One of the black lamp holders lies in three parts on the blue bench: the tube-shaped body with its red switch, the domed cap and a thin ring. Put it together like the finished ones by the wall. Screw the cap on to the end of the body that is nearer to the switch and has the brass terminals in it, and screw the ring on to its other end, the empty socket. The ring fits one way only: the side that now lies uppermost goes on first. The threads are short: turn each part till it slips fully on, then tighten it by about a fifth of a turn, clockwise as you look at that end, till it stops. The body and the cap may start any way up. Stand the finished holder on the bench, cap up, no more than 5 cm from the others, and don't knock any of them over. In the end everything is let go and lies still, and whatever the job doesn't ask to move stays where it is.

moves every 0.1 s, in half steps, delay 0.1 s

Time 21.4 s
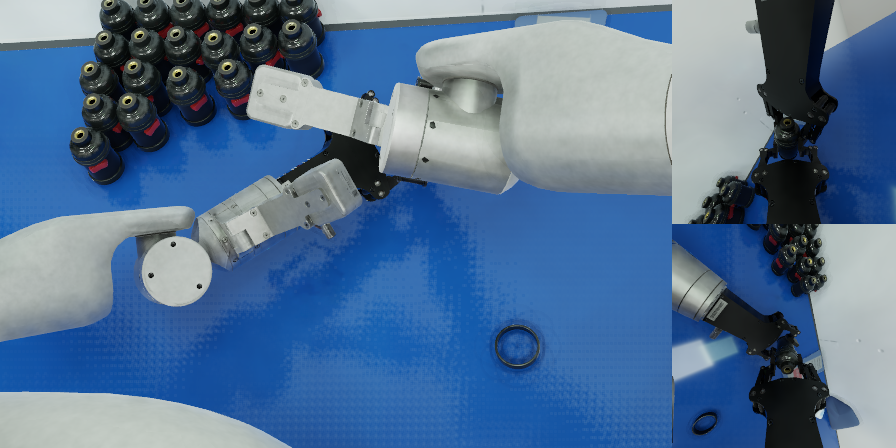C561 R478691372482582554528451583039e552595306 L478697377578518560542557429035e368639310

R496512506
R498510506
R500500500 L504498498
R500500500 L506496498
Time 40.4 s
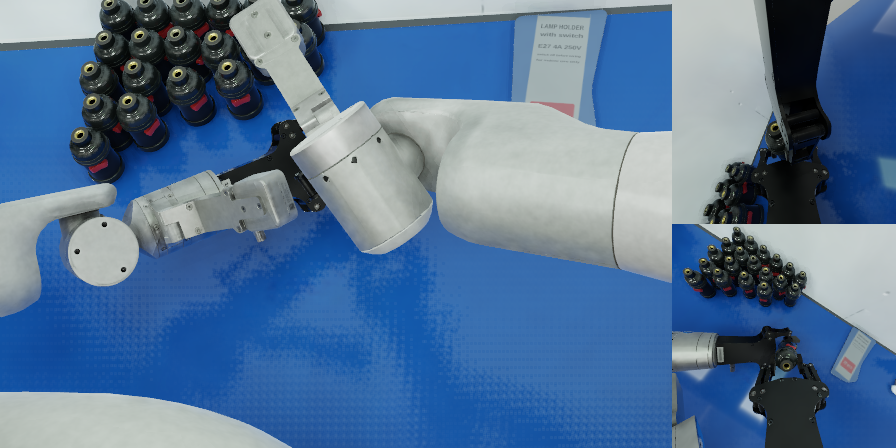C561 R461691368478580557588492546039e548619302 L465700375581529550525561425039e357636305

R508510503490540525490 L507496493
R506510500496510506490 L507496491
R498504500 L504498496
R498504500 L504498496
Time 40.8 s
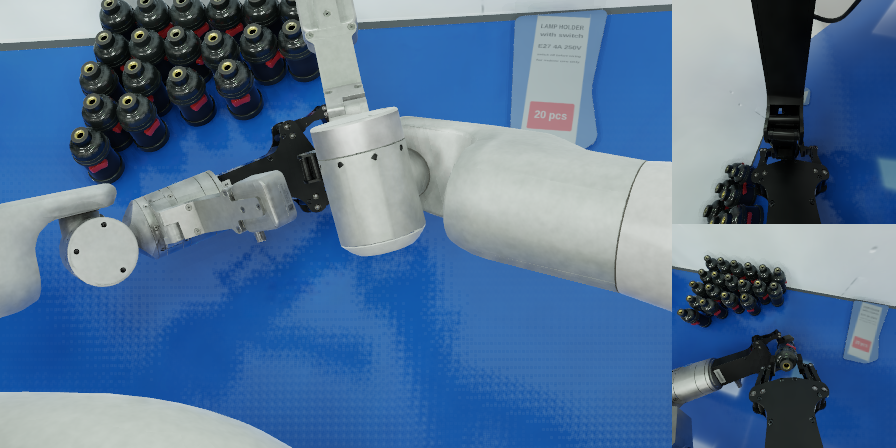C561 R462692369479579557597508524039e548625299 L465700374582529550525561424039e357636305

R500500500 L504498496
L504496496
L504496496
L504496496
L504498498
L504498498
L504496496
L504496496
L504498498
L504498498
L504498498
L504498498
R500502500492528521490 L504498498
R500502500485556541490 L504498498
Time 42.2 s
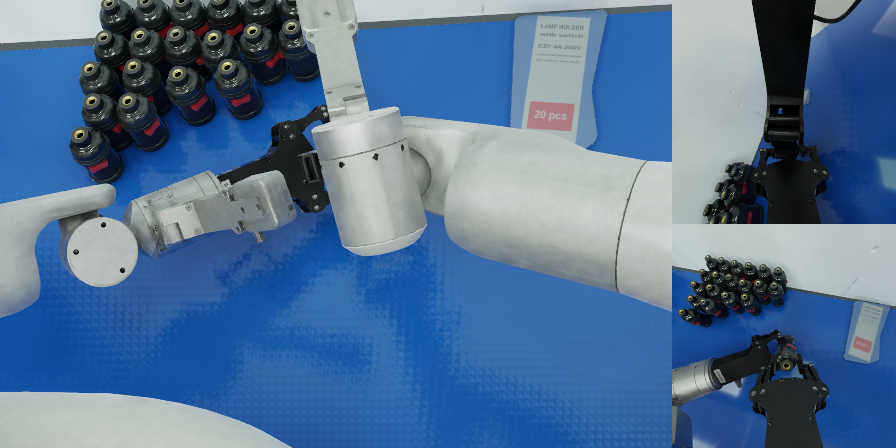C561 R462692369479579557597511520039e548626298 L465700374582529550525561424039e356636305

R500502498484566547490 L504498496
R500504498482566548490 L504498496
R498506498485550537490 L504500498
R496508500490534527490
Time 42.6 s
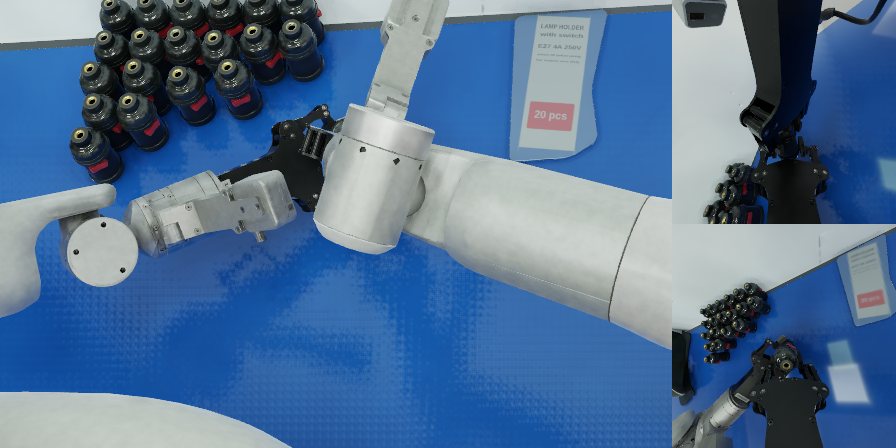C561 R463692369479579557587541474039e547633293 L465699374582529550525561424039e357636305

R496506500489544533490
R496504500483558543490 L504498498
R496504498482564548490 L504498498
R496504496484564547490e478538472 L504498496
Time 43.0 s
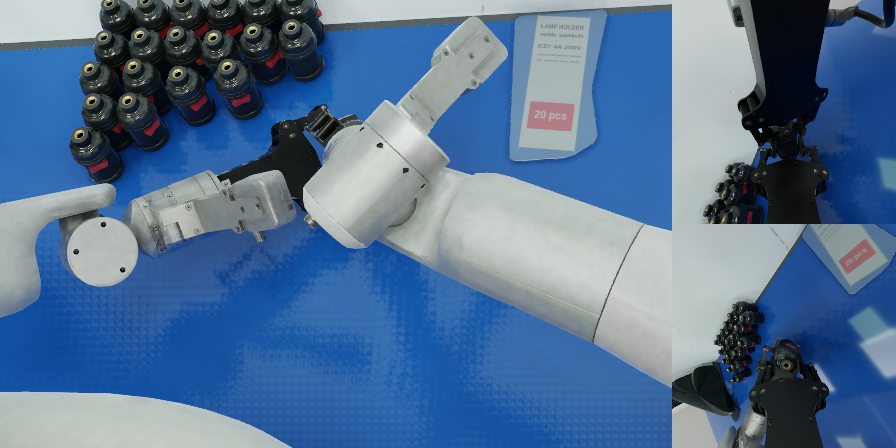C561 R462693369479580557558557442039e544640289 L465700374582529550525561424039e357636305

R496502496484560545490e473542468 L504498496
R496502496483558543490 L504498498
R494502498485558543490 L504498498
R500500500500500500490
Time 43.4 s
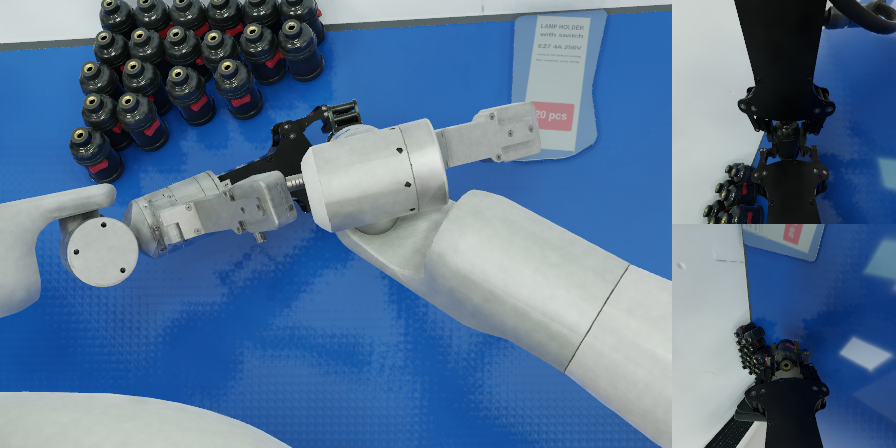C561 R462693369479580557506559420039e539647283 L465700374582529550524561424039e357636305

R500500500500500500490 L502498498
R504496502499512508490 L504498498
R500498500498508506490
hold
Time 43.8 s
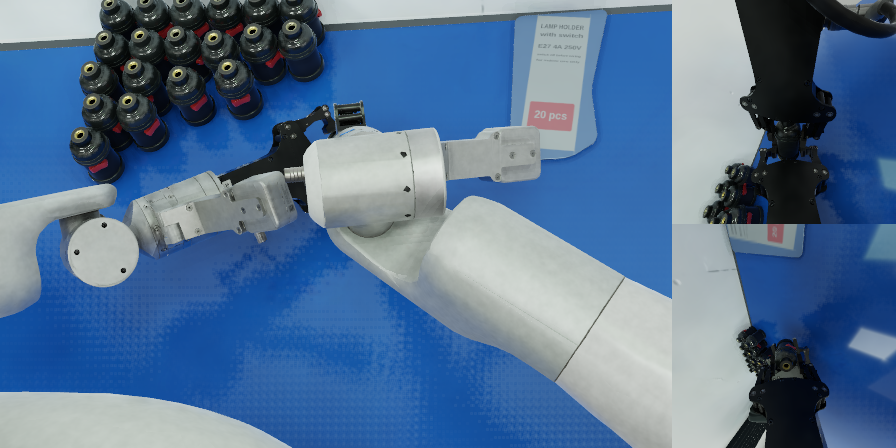C561 R462693369479580557500558418039e537649281 L465699374582529550524561424039e357636305

hold
hold
hold
R500500502499514510490
R500500502493528519490
